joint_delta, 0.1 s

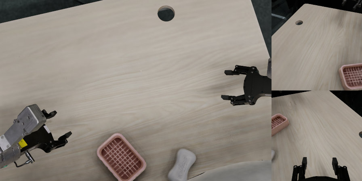R joints -19 44 0 -89 18 -8 59, 328 -226 124, 35 81 -48, 92 -40 0, 56. L joints 13 51 11 -102 -12 15 -50, 329 204 125, 29 -66 -69, -92 -40 -1, 55. Camera 155 54 1092, 22 -5 -98, -24 -97 0

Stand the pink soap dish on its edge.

R494508500504503482515499 L505511504499503485487501
